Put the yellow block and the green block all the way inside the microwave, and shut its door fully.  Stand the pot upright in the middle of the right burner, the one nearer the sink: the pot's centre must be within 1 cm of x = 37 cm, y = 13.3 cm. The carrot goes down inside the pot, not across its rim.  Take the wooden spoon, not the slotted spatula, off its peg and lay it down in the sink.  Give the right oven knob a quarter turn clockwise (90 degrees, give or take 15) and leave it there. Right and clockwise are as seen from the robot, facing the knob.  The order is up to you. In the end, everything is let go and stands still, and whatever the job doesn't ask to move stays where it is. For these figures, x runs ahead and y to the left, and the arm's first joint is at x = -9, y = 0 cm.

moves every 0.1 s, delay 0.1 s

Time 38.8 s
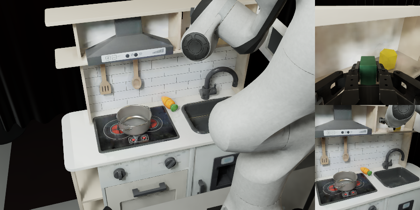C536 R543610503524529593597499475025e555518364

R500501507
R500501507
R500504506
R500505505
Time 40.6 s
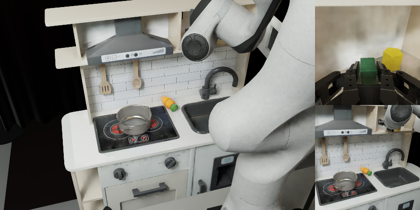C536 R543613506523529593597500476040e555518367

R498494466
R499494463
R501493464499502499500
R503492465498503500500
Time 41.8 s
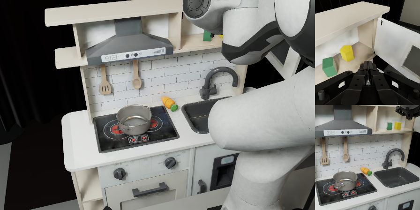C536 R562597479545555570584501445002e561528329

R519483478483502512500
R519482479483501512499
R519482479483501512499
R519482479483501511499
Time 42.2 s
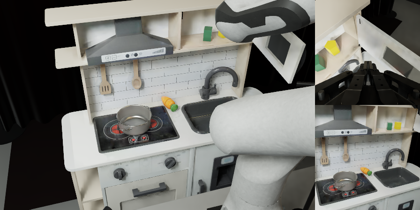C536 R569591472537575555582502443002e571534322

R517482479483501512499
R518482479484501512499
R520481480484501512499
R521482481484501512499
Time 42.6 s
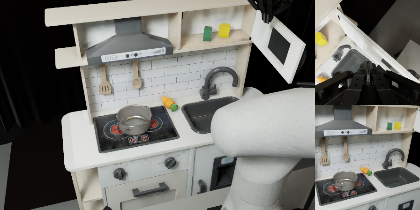C536 R579584462523592533580502440002e579536323

R526487489486500510499
R530490497488500508499
R532497503491500506499
R532498506493500506499
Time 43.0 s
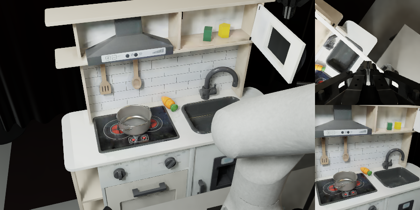C536 R592580459511598515579501438002e580532329

R529506506495500505499
R526513505495500504499
R512525504497500502499
R502531503
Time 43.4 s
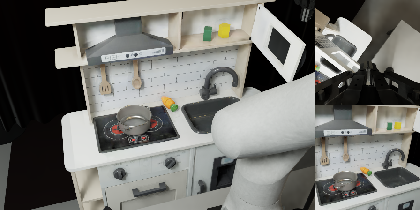C536 R603586461506599508578500437002e581529335

R492527500
R491519498
R487505497
R484501496
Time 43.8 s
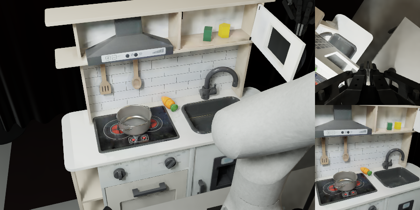C536 R599594461506599508578501438002e581530335

R480499496501499500499
R479499495501498500499
R476499495503496499499
R473499495504495497499
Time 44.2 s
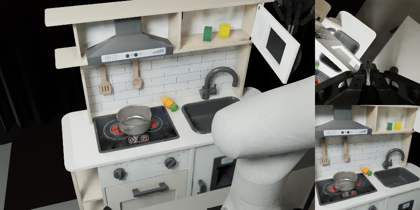C536 R591594459507599510580501440002e582531332

R469500496506493496499
R469501498507492496499
R467500501508491496499
R466500503509490495499
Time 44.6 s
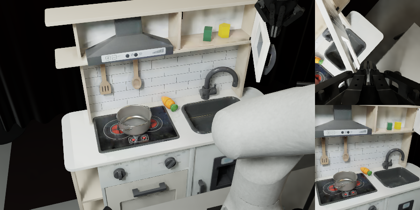C536 R578594459511597521587501450002e583535326

R464500506509490495499
R465501508509491496499
R469500511509492497499
R471499512509492497499
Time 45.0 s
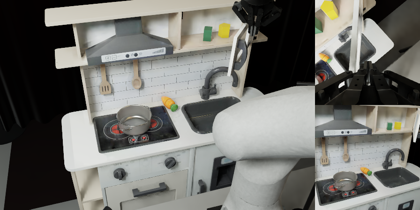C536 R564593463513593535593501463002e584537324

R473499513510493496499
R474499514511494496499
R477500515511496496499
R481501516511498497499
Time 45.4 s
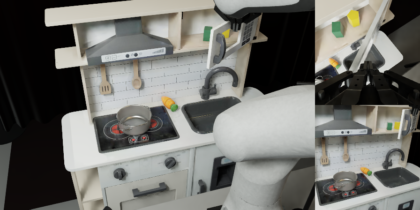C536 R555593468514587548596501471002e584537324

R484500517511499496499
R485500517511499496499
R486500517511499497499
R486499517511498497499
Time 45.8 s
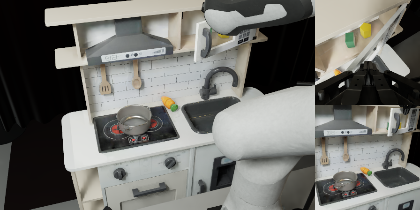C536 R547592475517576562596500474002e578533327

R489500516510499497499e485490509
R490500515509499498499e485490510
R491499514507499498499
R494498513507499498499
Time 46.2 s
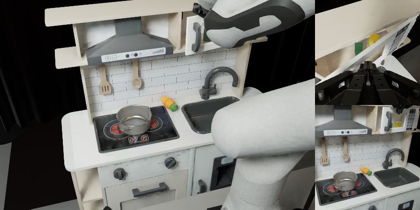C536 R542593481517568572597500476002e572529331

R496498508504500498499
R496500506504500499499
R496499507504500499499
R497499507504500499499
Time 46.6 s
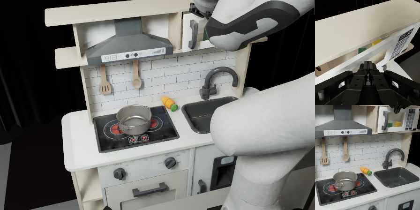C536 R541592484518563575597500476002e568527333

R498500507503500499499
R496498506503499499499
R497499504
R498500505502500500499
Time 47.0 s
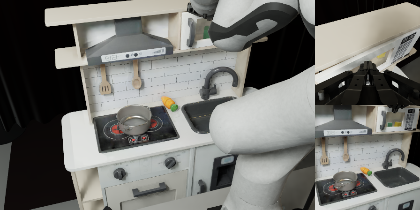C536 R539592486518560578597500477002e564526335

R497499506503500499499
R497499505
R500500500
R500500500500500500499
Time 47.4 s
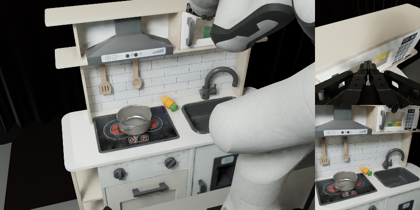C536 R539592487519558579597500477002e563525335

hold
hold
hold
hold
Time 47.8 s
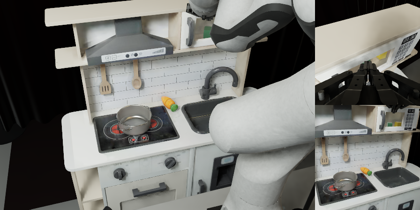C536 R539592487519558579597500477002e563526334

R499501488500502500499
R498504476501504500499
R494511468501507499540
R491517470501510499540
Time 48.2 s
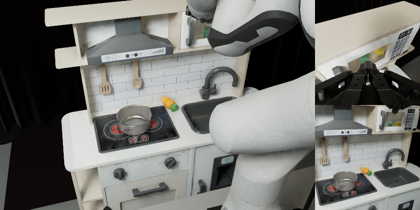C536 R538594479522558579596501472005e563528330

R486524481501512498540
R483525487502512498540
R482528491502512499534
R483527492502512499525
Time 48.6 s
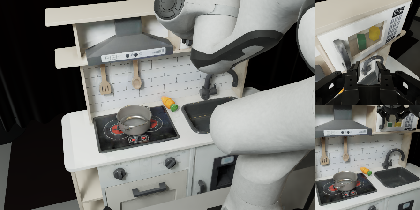C536 R532605472536556574590499456038e560528330

R482526493502511499517
R482527492502511499509e484485533
R483528494502509499500e484486536
R483528495501508499500
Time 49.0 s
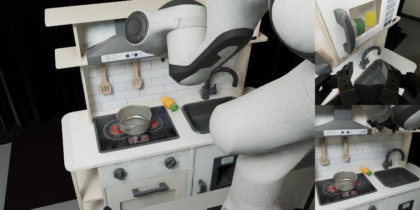C536 R526615469547554570583499445055e553524339

R483529498501505499500
R485529499501503499500
R485531503501499500500
R487531505500496500500
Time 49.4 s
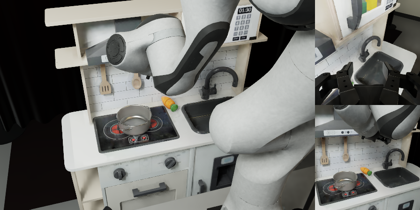C536 R519629467551553568580499440055e547520356

R490530510499491500500
R490529512499487501500
R493527514499484502500
R494527514498483502500
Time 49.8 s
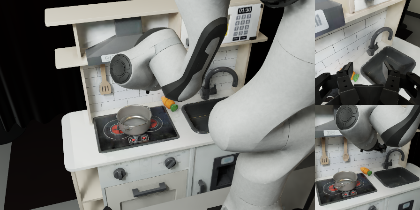C536 R515641471539555574589498455055e544519369

R495526515498483501500
R495525514498484501500
R494523513498485502500
R494521513498486502500
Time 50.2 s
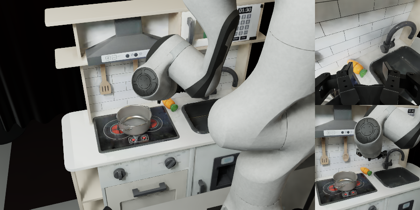C536 R513650475523557579597497475055e544519379

R494520512499487502500
R494520511499487502500
R495518509498488501500
R496516509498489501500
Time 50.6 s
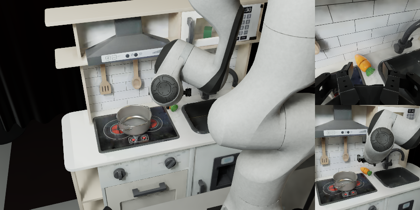C536 R511659480505560580600498496055e546522391

R496515509499491502500
R496514508499492502500
R498508505499495501500
R497506504499495501500
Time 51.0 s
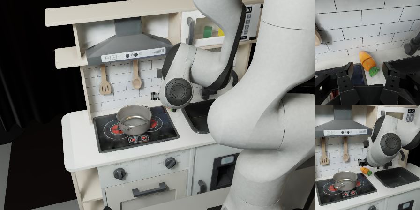C536 R510664483496561579600499506055e547524399

R496506503499495501500
R498508504499496501500
R499508505499497501500
R498506504500496501500
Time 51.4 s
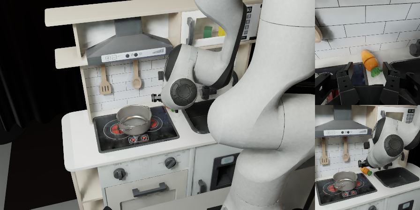C536 R509666484491562578599499512055e548525402

R498505503500497501500
R499506503499497501500
R497506503499496500500
R499504503
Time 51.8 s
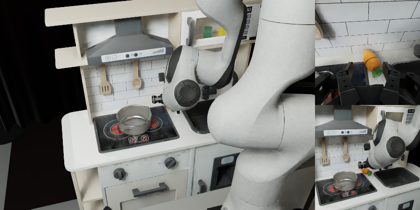C536 R509668485487562577598499517055e549526404

R500502502
hold
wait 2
R500506506499499501500
R502511512497499500500
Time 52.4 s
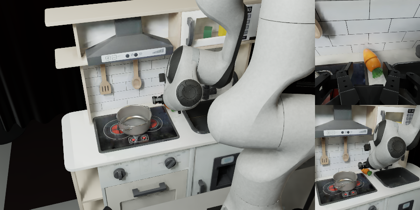C536 R508669485486562577598499519055e550528407

R505514516497500500500
R505513515497500500500
R501510511
R501510510498499500500
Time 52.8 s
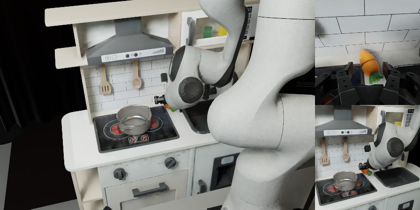C536 R510673491486565575598500519055e551530413

R501506507
R500506505
R499506505
R499506505e508506509
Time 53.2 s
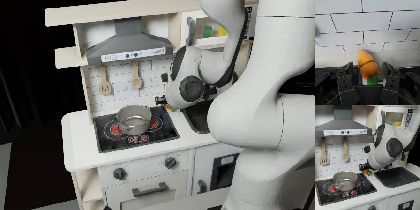C536 R510676493485566574598500519055e553533417

R500506505e509507510
R501505504
R500504503
R497504504
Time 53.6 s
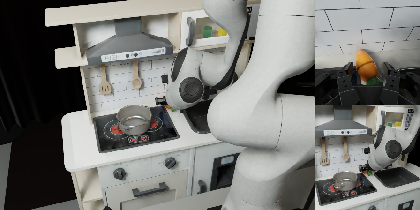C536 R510678495485566574598500519055e555535419

R499505504
R499504504500500500460
R500503502500500499460
R499500501500500500460e505501502
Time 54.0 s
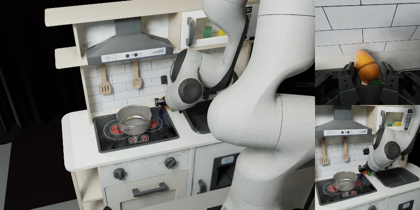C536 R510680496485566574598500520043e555536421

R500500500500500500460e506501501
R501500500500500500465
R501501500500500500466
R499500499500500500466
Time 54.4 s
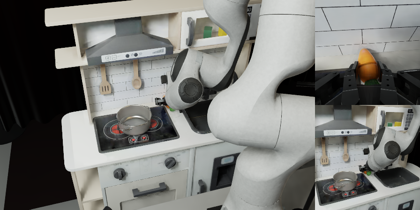C536 R510680496485566574598500520034e556537421

R500500500500500500466
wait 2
R500488492499501500490
R499476484499502500490
R496463476499503500490
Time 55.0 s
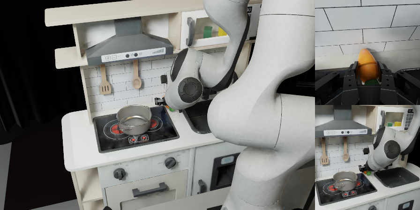C536 R510676493486567573598500518034e555533416

R493460473499504500490
R486471473498505500490
R480480476498505499490
R475492479498505499490
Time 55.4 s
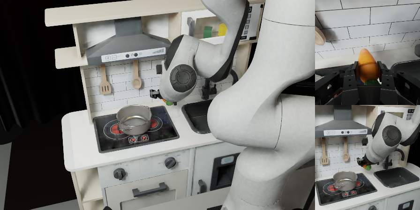C536 R505663483491568572599501512034e550525401

R474496481498505499490
R474499483498505499490
R474499484498505500490
R475499486498505500490
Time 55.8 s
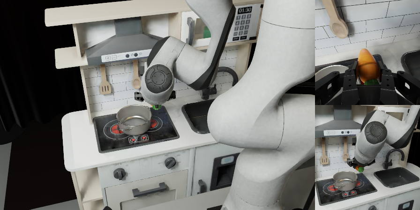C536 R495663476496570571600500506034e546524398

R476500487499504499490
R477500488499504499490
R479500488499504500490
R481502489497503500490
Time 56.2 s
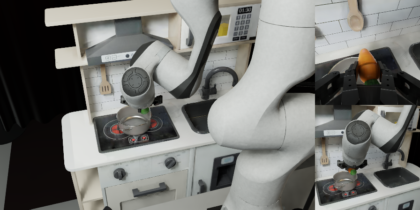C536 R485663469501572569600500499034e542525399

R482505491497503500490
R487510494496502500490
R491513496496501500490
R496514499495501500490
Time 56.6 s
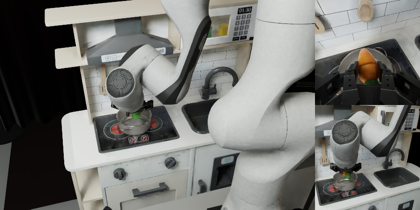C536 R480667466503576565600500496034e541526402

R497513501495500500490
R498507502
R498506501498500501490
R498506501498500501490
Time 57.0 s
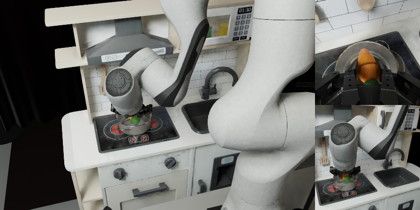C536 R480671466504579562600499495034e541529407

R498507501
R498506502
R498505501498499500490
R498504500
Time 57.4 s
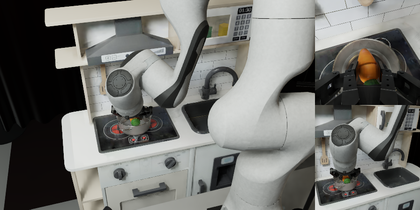C536 R480673466503580560600500495034e541530410

R498505502
R498505501498500501490
R498504501
R498501502
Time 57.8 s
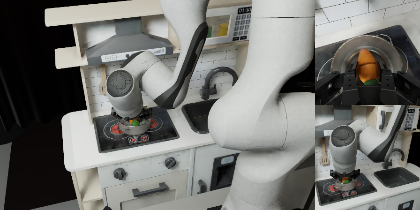C536 R479676466503582558600500495034e541531412

R499499502
hold
hold
hold
hold
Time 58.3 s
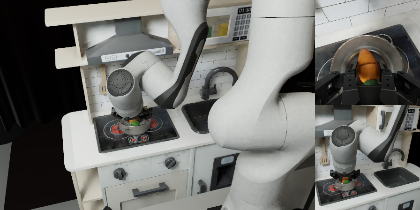C536 R479676466503582557600500495034e541532412

hold
hold
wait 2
R499499500500500500514
R499500500500500500511
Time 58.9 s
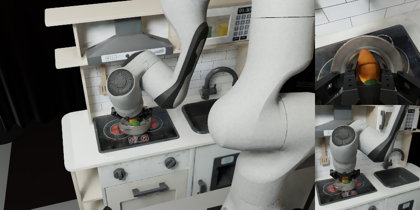C536 R479676466503582557600500495034e541531411

R499490497503500500511
R500481495506500500505
R502472490510502499500
R505472487510503499500
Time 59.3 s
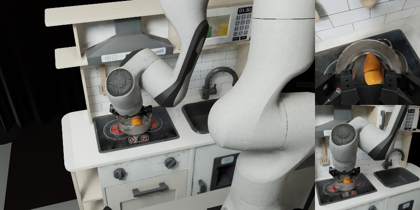C536 R479669465503577564600501495045e540528406

R509483488507506498486
R513493491504507499486
R515501493502507499489
R513502492501507500500
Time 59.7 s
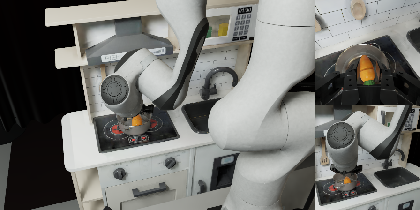C536 R482664461509572569599500487031e539524397

R512500493501507499500
R510500494501506499500
R506501496501503499500
R506501496501502499500
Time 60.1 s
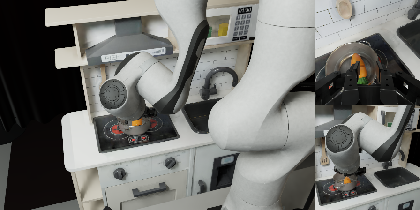C536 R487665459515571568598500479030e539524395

R506500496501503500500
R506500496500503500500
R505500497500503499500
R505500497501503499500
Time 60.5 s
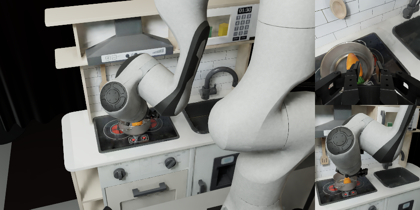C536 R489665458517571568597501475030e539524394

R507501496501503499500
R507502495501503500500
R504500497
hold
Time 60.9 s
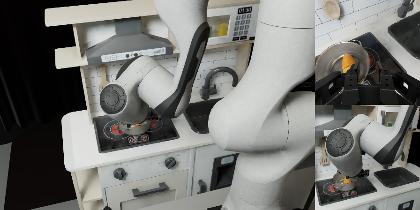C536 R491665457520570569596501472030e539524394

hold
hold
hold
R502506503
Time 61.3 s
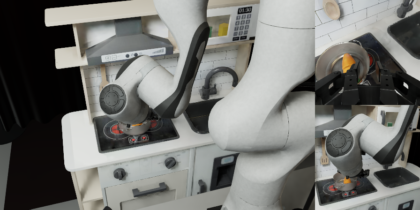C536 R491665457520570569596501472030e539524395

R503511506
R503515509
R502513510
R501510508
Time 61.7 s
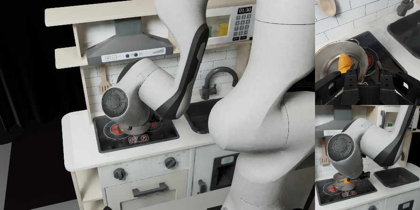C536 R493669459521570568596500471030e539526400

R501509506
R500506504
R500506504
R500506504
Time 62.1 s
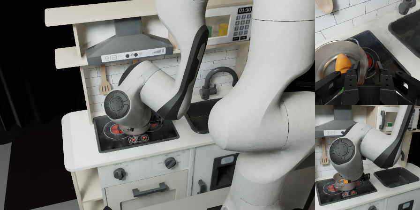C536 R493672461520570568596500471030e539528404

R500506503
R500505503
R499504504
R500507504
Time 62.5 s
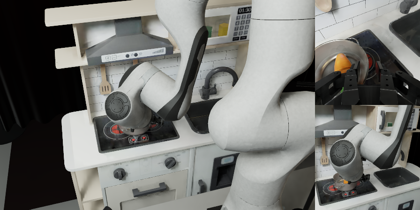C536 R493674462520570569596500471030e538529407

R500508504
R500504502500500500470
R499501501500500500470
R499500501500500500473
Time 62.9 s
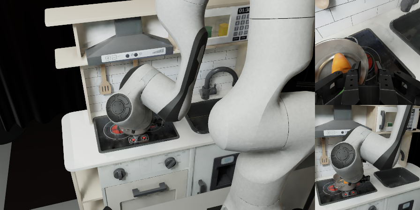C536 R494676463520570568596500471023e538531409

R500500501500500500482
R500501500500500500490
R501501500500500500491
R501501500500500500491
